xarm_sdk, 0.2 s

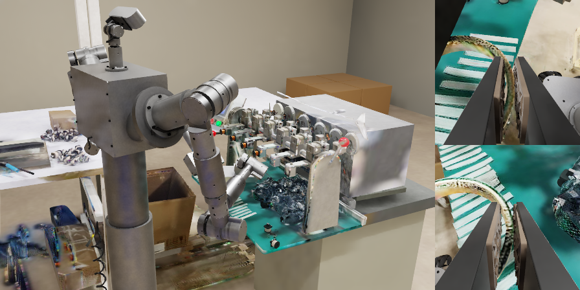R 444 32 97, 43 64 -64, 83 -56 -1, 7. L 370 49 101, 7 -77 -64, -99 -11 2, 6. Camera -563 -1214 843, 55 76 -34, 81 -59 0
right.set_servo_cartesian([444.2, 32.4, 97.2, -179.1, -50.2, 55.1])
right.set_gripper_position(81)
left.set_servo_cartesian([369.7, 49.0, 101.0, 178.5, -50.5, -82.5])
left.set_gripper_position(64)

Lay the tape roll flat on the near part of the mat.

right.set_servo_cartesian([444.4, 32.6, 97.2, -179.2, -50.2, 55.2])
right.set_gripper_position(0)
left.set_servo_cartesian([369.9, 49.1, 101.1, 178.6, -50.5, -82.6])
left.set_gripper_position(0)
